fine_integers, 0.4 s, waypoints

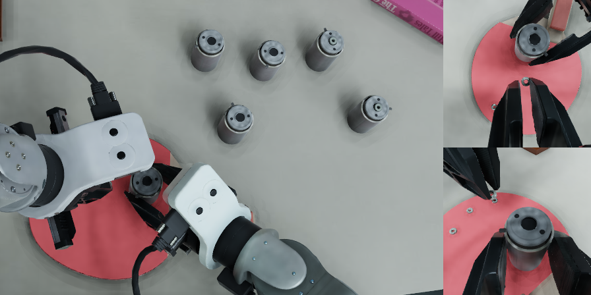R 281 -46 53, 60 69 -41, 75 -66 -1, 32. L 277 -7 86, 12 -47 -87, -97 -26 1, 7. Camera 147 -3 733, 24 -17 -96, -6 -98 16
28060,-4570,5255,-21101,-9499,-13566,3151,27711,-685,8609,21976,-16887,5598,696

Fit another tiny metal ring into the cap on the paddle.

28058,-4206,4551,-21036,-9521,-13682,2810,26651,-1676,9846,21872,-16944,5819,268
